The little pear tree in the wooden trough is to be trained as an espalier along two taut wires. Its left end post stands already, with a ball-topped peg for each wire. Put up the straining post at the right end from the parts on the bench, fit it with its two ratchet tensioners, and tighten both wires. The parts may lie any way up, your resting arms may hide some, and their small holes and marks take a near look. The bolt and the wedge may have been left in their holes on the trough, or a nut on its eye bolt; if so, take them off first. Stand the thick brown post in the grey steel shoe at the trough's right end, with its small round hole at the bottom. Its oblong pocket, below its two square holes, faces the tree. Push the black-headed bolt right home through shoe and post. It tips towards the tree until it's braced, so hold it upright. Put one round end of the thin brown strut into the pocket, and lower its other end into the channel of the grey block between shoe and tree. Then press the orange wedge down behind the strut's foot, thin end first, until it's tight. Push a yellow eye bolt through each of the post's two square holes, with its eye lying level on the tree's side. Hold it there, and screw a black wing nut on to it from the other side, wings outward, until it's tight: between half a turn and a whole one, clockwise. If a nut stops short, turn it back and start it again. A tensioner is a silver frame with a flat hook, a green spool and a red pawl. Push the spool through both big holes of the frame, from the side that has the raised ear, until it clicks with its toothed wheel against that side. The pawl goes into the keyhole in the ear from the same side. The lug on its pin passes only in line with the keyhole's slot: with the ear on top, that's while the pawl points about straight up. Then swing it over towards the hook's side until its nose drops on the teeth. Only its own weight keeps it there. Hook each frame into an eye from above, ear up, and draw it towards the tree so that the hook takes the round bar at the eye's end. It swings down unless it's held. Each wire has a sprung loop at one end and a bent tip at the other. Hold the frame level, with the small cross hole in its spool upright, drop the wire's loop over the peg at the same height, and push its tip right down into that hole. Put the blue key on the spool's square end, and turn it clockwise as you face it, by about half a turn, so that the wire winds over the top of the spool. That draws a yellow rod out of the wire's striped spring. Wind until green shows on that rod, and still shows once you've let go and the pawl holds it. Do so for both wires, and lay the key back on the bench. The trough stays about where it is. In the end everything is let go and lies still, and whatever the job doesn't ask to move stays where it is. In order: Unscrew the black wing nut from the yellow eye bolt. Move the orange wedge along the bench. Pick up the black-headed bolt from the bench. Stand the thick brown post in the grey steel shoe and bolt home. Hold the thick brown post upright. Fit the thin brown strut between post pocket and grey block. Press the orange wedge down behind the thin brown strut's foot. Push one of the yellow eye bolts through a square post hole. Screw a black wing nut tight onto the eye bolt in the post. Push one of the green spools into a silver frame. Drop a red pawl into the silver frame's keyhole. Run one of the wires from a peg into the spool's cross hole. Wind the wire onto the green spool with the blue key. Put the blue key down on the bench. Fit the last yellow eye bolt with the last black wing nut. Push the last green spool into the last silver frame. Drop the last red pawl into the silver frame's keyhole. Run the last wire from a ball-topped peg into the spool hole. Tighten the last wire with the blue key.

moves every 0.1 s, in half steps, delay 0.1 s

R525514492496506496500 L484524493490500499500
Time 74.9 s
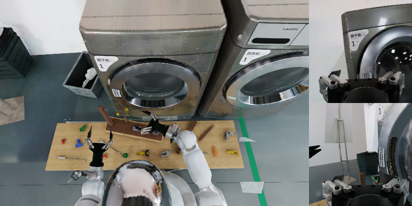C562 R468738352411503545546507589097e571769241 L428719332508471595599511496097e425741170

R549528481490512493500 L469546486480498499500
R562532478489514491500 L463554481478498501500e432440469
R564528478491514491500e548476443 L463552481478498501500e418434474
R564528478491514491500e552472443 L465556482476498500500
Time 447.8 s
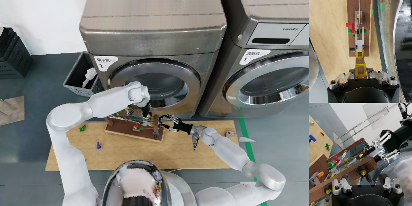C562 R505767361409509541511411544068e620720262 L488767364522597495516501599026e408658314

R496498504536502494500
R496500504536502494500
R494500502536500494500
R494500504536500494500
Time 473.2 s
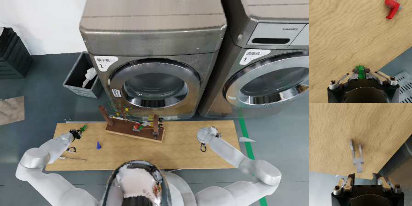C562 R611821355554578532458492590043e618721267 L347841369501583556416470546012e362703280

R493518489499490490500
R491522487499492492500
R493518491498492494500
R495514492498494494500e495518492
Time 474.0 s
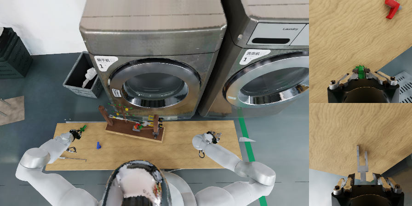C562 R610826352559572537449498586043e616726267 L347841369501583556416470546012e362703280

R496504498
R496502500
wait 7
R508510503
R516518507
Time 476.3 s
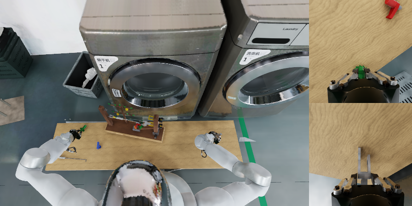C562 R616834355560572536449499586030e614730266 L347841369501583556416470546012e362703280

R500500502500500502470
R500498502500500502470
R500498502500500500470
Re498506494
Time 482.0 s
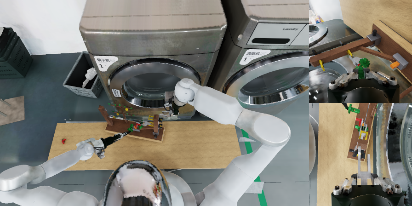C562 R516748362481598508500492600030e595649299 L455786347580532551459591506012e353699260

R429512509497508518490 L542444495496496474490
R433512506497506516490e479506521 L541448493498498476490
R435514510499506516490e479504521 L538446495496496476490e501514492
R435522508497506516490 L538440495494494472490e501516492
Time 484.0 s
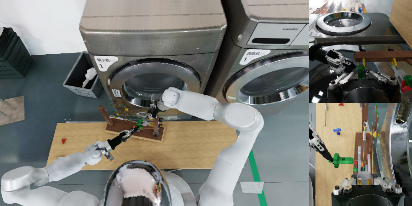C562 R482764365453588508516500599030e579651311 L470763345583503556499600496012e354702260

R494500502e486486499
hold
hold
hold
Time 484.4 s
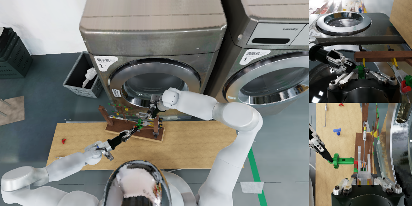C562 R482765364453588508516500599030e577650311 L471762345583503556499600497012e354702260

hold
L502500502500498502490
L502498506502498504490
L501498508504498504490
L499498508504498504490
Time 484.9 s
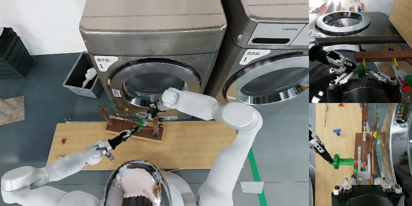C562 R482765365453588508516500599030e577650311 L471762346582503557498600497012e354702260

hold
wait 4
L500500504
L500502506500500502490
L499502508
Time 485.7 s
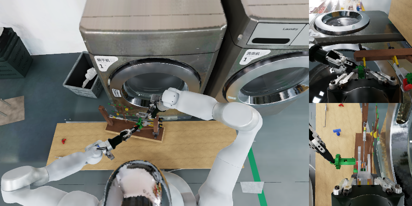C562 R482765365452588508516500599030e577650311 L471762347582504557496600498012e354702260

L499500508
L499502510
L499502510
L499502508
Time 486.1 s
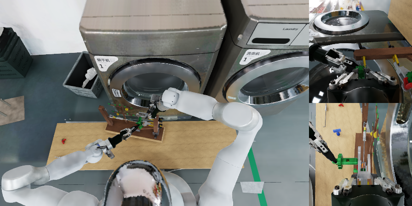C562 R482765365452588508516500599030e577650311 L471762348582504557496600498012e354702261

L499502510
L499502510
L499500512
L501498512
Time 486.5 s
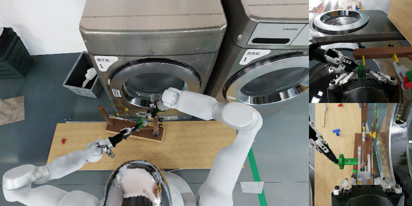C562 R482764365452588508516500599030e577650311 L471763350582505557496600498012e354703262

L501498512
L503496512
L503496514
L501496514500498500490
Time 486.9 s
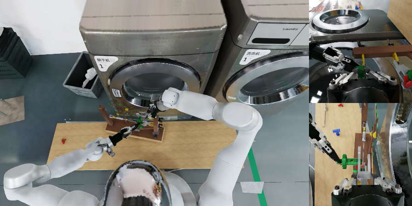C562 R482764365452588508516500599030e577650311 L472763352582505557496600498012e355703263

L501496514
L501498514
L503498514
L503496514
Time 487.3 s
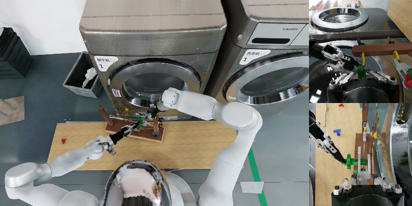C562 R481764365452588508516500599030e577650311 L472763354581505558495600498012e355704264

L503498514
L501498512
L501498512
L501496514
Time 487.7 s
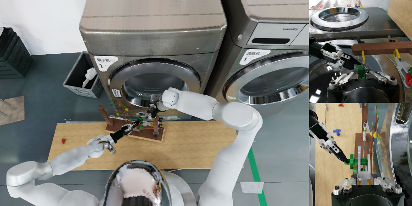C562 R482765365453588508516500599030e577650311 L472763356582505558495600497012e356705265

L501496516
R498500496 L501496518
R496500494 L501496518504500500490
R495498492 L499496520508502501490
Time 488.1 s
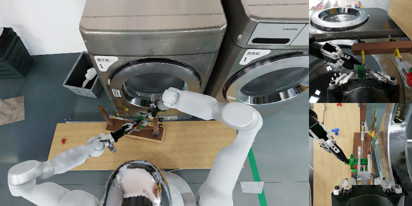C562 R483765366453588509517499598030e577650311 L473763357582505557495600498012e357705267

R493498487 L497494522506502500490
R493498487 L500500500500500500490
R495500492 L500500500
R496500496
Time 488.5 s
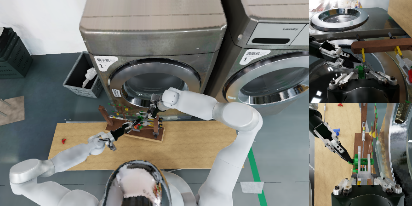C562 R482765365453588508516500599030e577650311 L473763358583504556495600500012e357706268

hold
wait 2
L498498500
L494498500
L494498500500500502515
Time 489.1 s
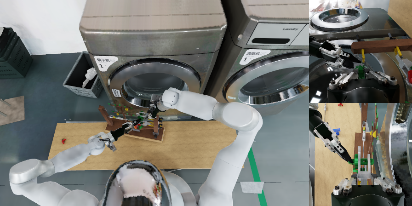C562 R482765365453588508516500599030e577650311 L473763358583504556495600499012e357706268

L496498500502498502515
L498498500502498500512
hold
L498504500
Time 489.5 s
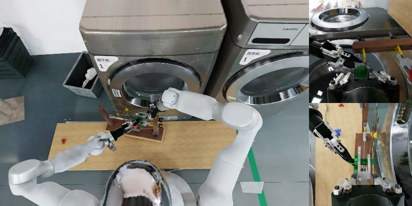C562 R481765365452588508516500599030e577650311 L473762358582504556495600501025e357705267

L496504500
L496504500
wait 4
L481502487
L462502475498498498500
L455514477492494495500
L461522483489490491500
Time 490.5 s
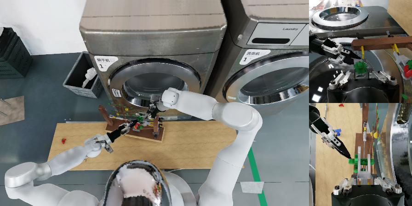C562 R481765365452588508516500599030e577650311 L467763356581504558496600499025e355704263

L460534497485484487500
L457542509483480485500
L455546519481478483500
L452546525481476481500
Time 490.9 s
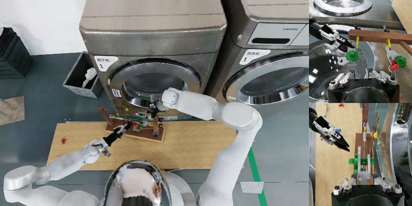C562 R481765365452588508516500599030e577650311 L456771357572503570509599486025e355705261

L450544527481476481500
L450542527481478481500
L471522516491488487500e503520492
L471522514491488487500e503520490
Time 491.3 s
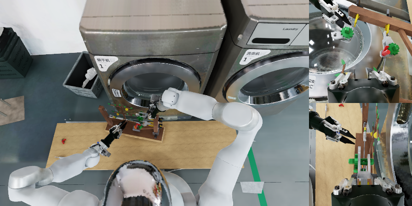C562 R481765365452588508516500599030e577650311 L447779362561503579524594478025e356709261

L454530521485482481500
L467524516491486487500
L465524514491486487500
L453530519487482481500
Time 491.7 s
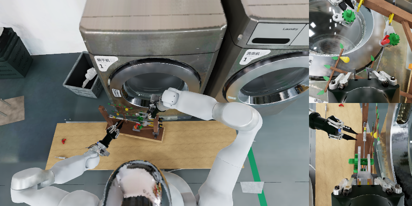C562 R481765365452588508516500599030e577650311 L438784366551504586538589473025e356712260

L463526512491486487500
L463524512491486487500
L451530515487482481500
L461526511491488487500
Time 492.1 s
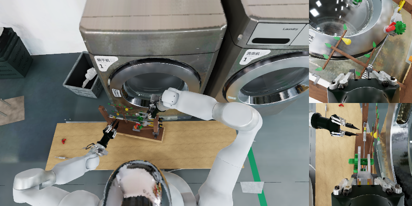C562 R481765365452588508516500599030e577650311 L428790369540506591552581472025e357715260

L461524509493488487500
L449530511489482481500
L464524506493486487500e503516488
L464522506493488489500e503516486
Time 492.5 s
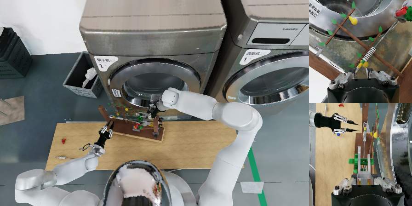C562 R481765365452588508516500599030e577650311 L419796370531509595562574473025e358717259

L451530507491484483500
L462524505495488488500
L462524503493488487500
L448528504491482481500
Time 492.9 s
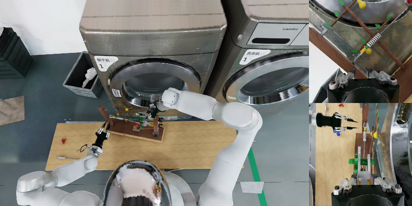C562 R481765365452588508516500599030e577650311 L410801371522512597572565476025e358719257

L456526501493486485500
L456528499493486487500
L446530500493482483500
L452530497493484485500
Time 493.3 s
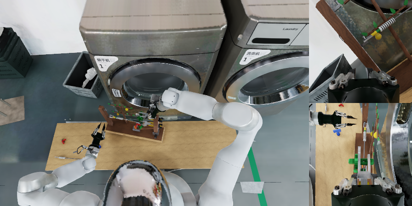C562 R481765365452588508516500599030e577650311 L398807371511515598582554483025e359720256

L452530495493484485500
L444530494493482483500e503516482
L448530495493484483500e503516480
L446528492495484484500
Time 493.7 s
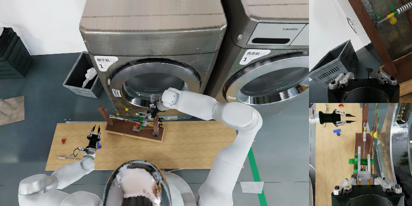C562 R481765365452588508516500599030e577650311 L388813370501520598589545490025e359722255

L445528490495482484500
L445530488495482486500
L447528488495482486500
L445530484495482486500e503516478
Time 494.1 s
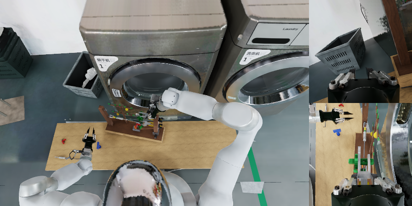C562 R481765365452588508516500599030e577650311 L374820367489525596594533502025e359724252

L445528484497482486500e504518474
L441528480497480486500
L443526480497482486500
L443528478497482486500
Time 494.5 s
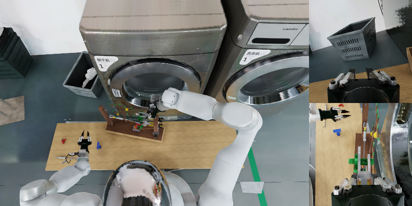C562 R481765365452588508516500599030e577650311 L363825363480529593596524513025e360726249

L441526476497480486500e504512474
L444524474497480486500e504514470
L442524472497480486500
L442522472497480486500
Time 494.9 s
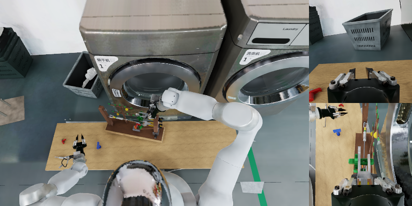C562 R481765365452588508516500599030e577650311 L349831357468535588595513529025e360728244

L444522470499480488500
L444520470499480488500e506512474
L442518468499480488500e506512470
L444514468499480488500
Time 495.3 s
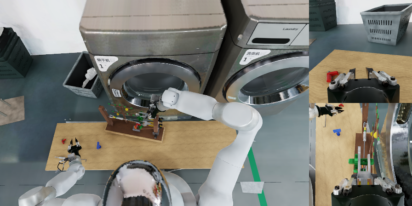C562 R481765365452588508516500599030e577650311 L337836350459540582590505543025e361729241

L452512473499482490500
L469506484500488494500
L475504486500490496500e505510482
L475506486500490496500e505510480
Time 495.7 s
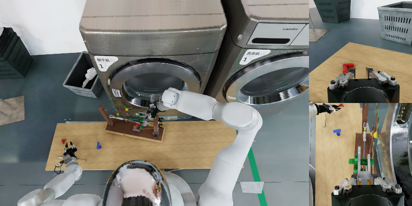C562 R481765365452588508516500599030e577650311 L328838346453543577585501552025e361730238

L479504489500492494500
L483504491500494496500
L484500493500494498500
L488502495
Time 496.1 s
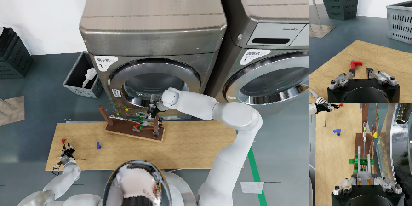C562 R481765365452588508516500599030e577650311 L325839343450545574583499556025e361731236

L490502495500496496500e505508486
L488502493500494496500e505510484
L490500495502494498500
L494500498
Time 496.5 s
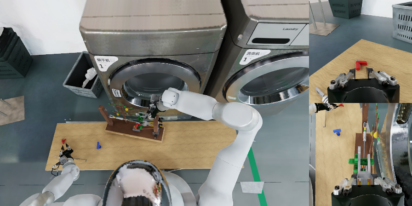C562 R481765365452588508516500599030e577650311 L322839342448546572580497560025e362732234

L496500498
hold
hold
hold
